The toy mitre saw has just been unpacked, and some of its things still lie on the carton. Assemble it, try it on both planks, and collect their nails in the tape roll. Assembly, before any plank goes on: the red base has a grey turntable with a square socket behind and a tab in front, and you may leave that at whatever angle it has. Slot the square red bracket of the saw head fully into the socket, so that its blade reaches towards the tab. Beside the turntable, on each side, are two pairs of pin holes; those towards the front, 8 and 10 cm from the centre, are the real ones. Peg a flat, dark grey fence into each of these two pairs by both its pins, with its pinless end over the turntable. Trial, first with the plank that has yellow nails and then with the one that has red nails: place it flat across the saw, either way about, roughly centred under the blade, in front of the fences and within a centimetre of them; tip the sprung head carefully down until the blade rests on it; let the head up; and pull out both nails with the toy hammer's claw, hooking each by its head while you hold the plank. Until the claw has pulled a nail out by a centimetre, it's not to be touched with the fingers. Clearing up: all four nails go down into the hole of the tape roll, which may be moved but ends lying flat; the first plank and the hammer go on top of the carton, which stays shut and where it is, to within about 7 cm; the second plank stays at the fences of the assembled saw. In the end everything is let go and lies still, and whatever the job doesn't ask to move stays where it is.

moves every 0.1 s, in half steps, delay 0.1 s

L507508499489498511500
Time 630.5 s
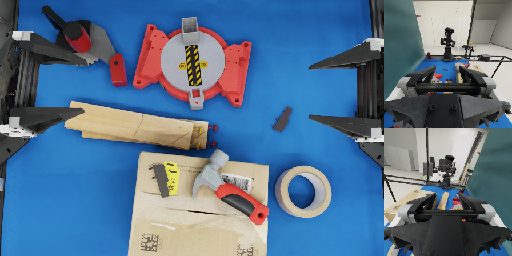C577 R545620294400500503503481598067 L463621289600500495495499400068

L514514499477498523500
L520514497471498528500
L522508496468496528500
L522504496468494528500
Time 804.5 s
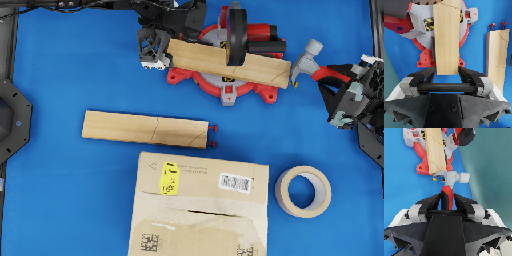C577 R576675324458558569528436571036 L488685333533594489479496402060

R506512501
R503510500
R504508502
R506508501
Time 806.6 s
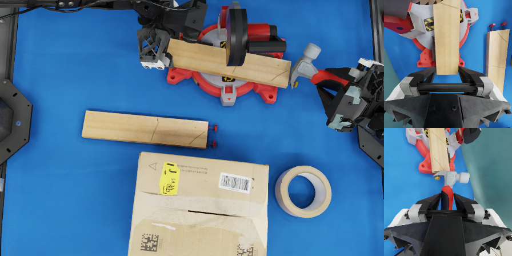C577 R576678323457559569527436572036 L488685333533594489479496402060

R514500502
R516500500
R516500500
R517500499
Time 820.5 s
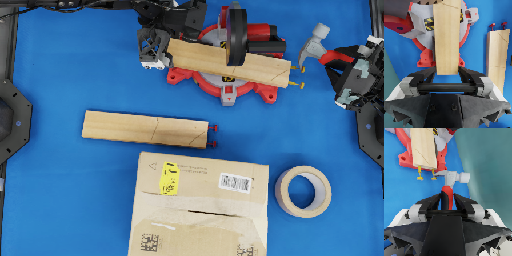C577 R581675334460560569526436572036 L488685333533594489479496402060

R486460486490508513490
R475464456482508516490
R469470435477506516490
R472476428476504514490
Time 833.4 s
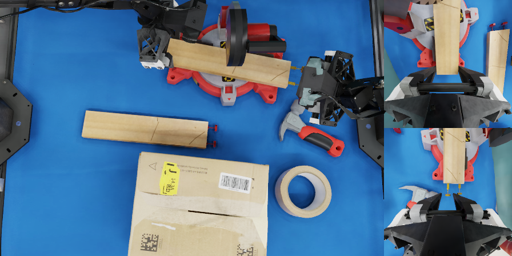C577 R565685320463584540518464592033 L488685333533594489479496402060

R492494503
R491494502
R490494500
R490494500
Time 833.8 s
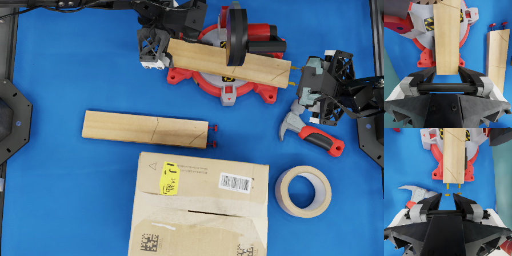C577 R565685320464584540518464592033 L488685333533594489479496402060

R490492500
R490492500
R490494500
R490494500
R488492501
R491492502
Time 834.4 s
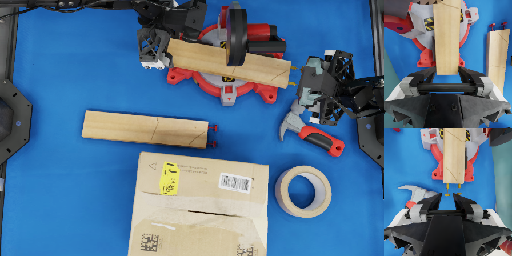C577 R565685320464584540517464592033 L488685333533594489479496402060

R490492500
R490494500
R490492500
R486488501499502506500
R480486500499504508500
R480486500499504508500
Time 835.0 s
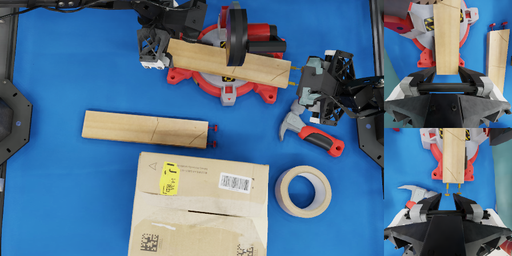C577 R566685320464584540518464591033 L488685333533594489479496402060

R479486499499502508500
R479486499499500508500
R480486498498500507500
R483490498
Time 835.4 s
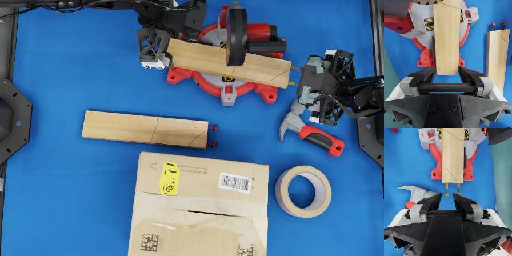C577 R566685320464584541519464591033 L488685333533594489479496402060

R486490501499500506500
R484490500499500506467
R484490500501500504467
R484490500499500506482
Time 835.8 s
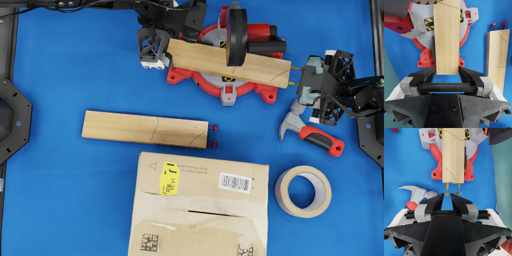C577 R566685321464584541519464591000 L488685333533594489478496402061

R482490499499500506500
R482488499499500506500
R484488500499500506500
R483488498499500506500
R482488499499500508500
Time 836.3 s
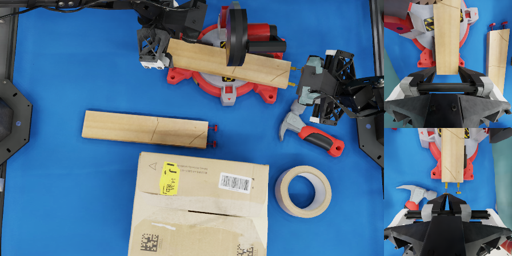C577 R566685321465584541519464591000 L488685333533594489478496402061

R482488499499500508500
R482488499499500508500
R483488498499500506500
R483488498499500506500
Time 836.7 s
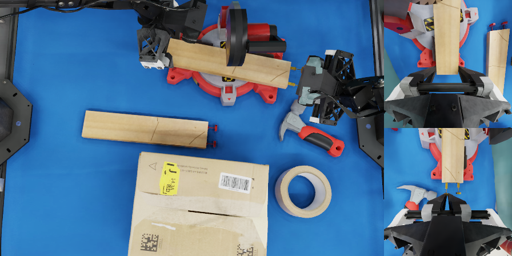C577 R566685321465584541519464591000 L488685333533594489478496402061

R482488499499500506500
R483488498498500507500
R483488498498500507500
R482488499499500508500
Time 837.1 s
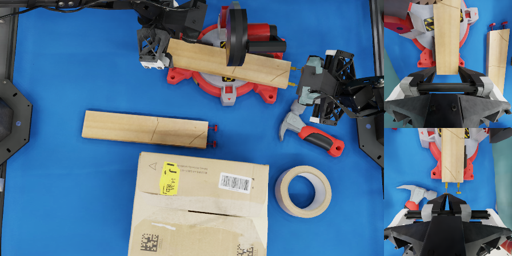C577 R566685320465585540519464591000 L488685333533594489478496402061

R482488499501500507500
R482488499501500507500
R482488499499500506500
R483488498498500507500
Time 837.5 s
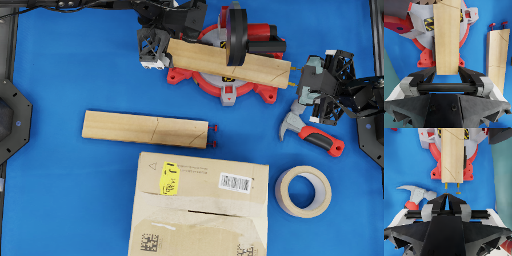C577 R566685321465584541519464591000 L488685333533594489478496402061

R483490498499500506500
R482488499499500506500
R484488500499500506500
R483488498498500507500
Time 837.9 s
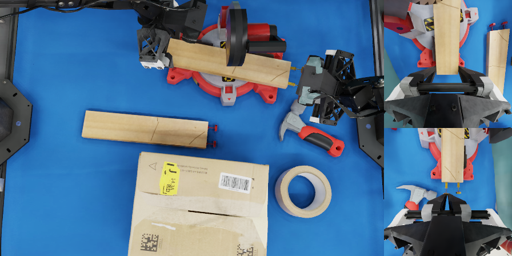C577 R566685321465584541519464591000 L488685333533594489478496402061

R482488499499500508500
R482488499499500508500
R482488499501500507500
R482488499499500506500
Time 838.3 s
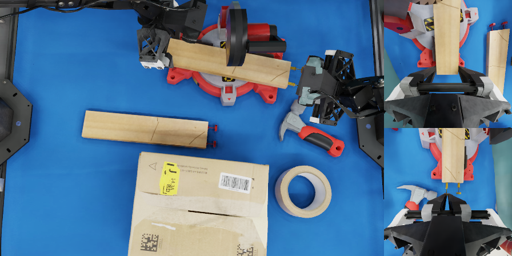C577 R566685321464584541519464591000 L488685333533594489478496402061

R484490500
R483490498499500506500
R483488498498500507500
R483488498498500507500
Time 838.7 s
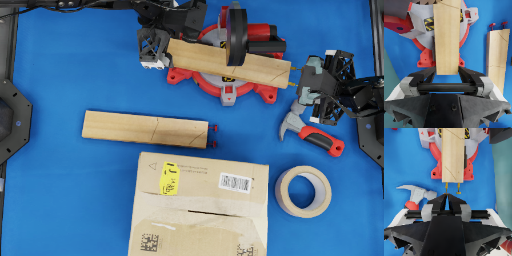C577 R566685320465584541519464591000 L488685333533594489478496402061

R483488501501500507530
R482488499501500507530
R482488499501500507521
R484490500498500507500
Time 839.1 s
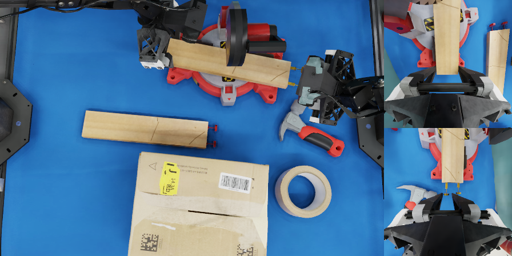C577 R566685321464584541519463591029 L488685333533594489478496402061

R483490498498500507500
R483488498498500507500
R486490498
R484488500
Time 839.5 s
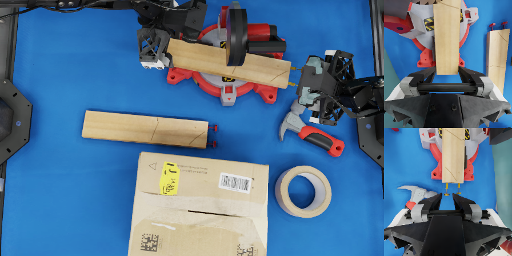C577 R566685320464584540518464591029 L488685333533594489478496402061

R482488499499500506500
R480486498499500506500
R476484499501500507500
R472480497501500507500
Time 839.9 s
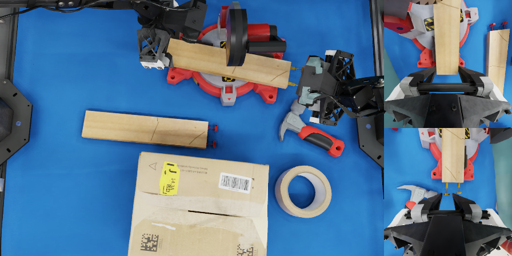C577 R566685321465584541519464591029 L488685333533594489478496402061

R469480493499500508500
R471482495499500508500
R473484495499500508500
R478484497499500506500
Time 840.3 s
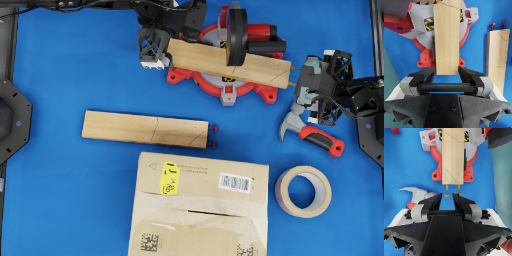C577 R565684320464584541519464591029 L488685333533594489478496402061

R478486497499500506500
R478486497498498507500
R478486497499498508500
R478486497499500508500
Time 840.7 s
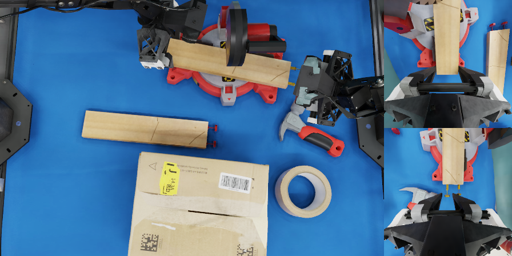C577 R564684320465584540518464591029 L488685333533594489478496402061

R480486498501500507500
R480486498501500507500
R480486498499500508500
R480488498498500507500
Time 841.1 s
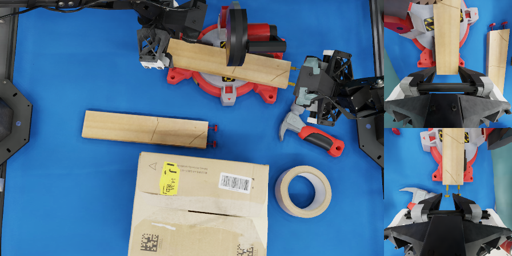C577 R564684320464584541519463591029 L488685333533594489478496402061

R482488499498500507500
R480486498498500507500
R480486500501500507500
R480486500501500507500
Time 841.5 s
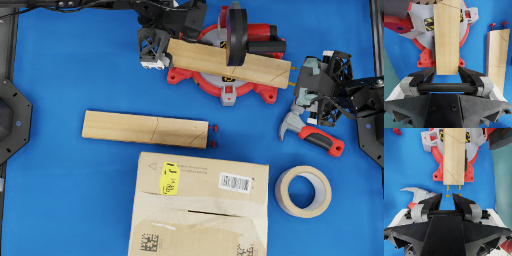C577 R564684320464584540518464591029 L488685333533594489478496402061

R480486500499500508500
R482486499498500507500
R480486498498500507500
R480486500499502508500
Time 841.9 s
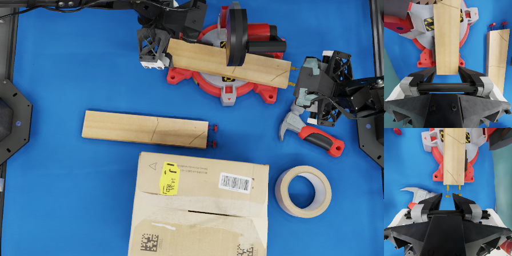C577 R564684319464584540518464592029 L488685333533594489478496402061

R480486500499502508500
R480486500501500507500
R480486500501500507471
R480486500499502508471
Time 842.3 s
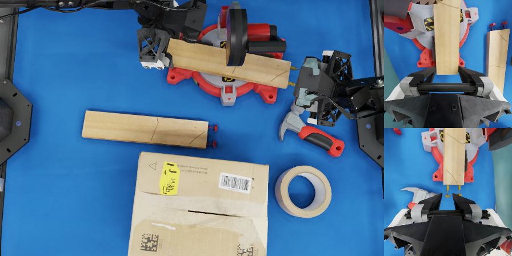C577 R564684320464584541518463591017 L488685333533594489478496402061

R482486499498502507484
R482488499498502507487
R482488499499500508487
R480486500501500507487
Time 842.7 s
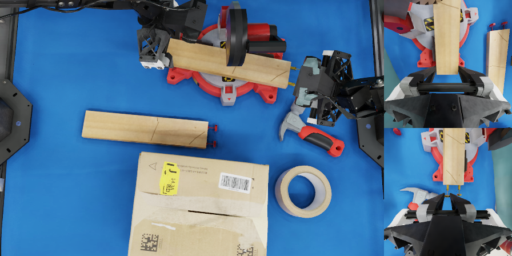C577 R564684320464584541518464591014 L488685333533594489479496402061

R482488499499500506490
R482488499498500507490
R482488499498500507490
R482488499499500508490
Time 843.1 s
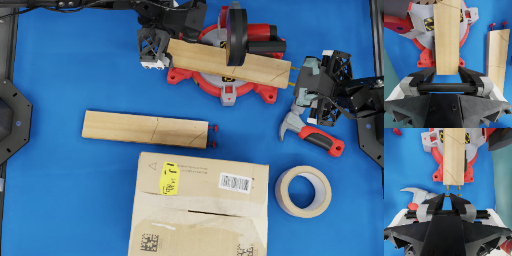C577 R564684320464584540518464591014 L488685333533594489479496402061

R482486499501500507490
R482488499499502506490
R482488499498502507490
R482488499498500507490
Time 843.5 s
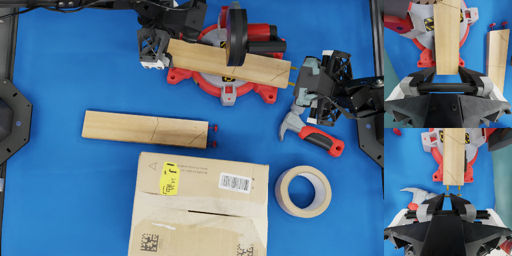C577 R564684320464584541518463591014 L488685333533594489479496402061

R482488499499500508490
R482488499499500508490
R483488498499500506490
R482488499498500507490
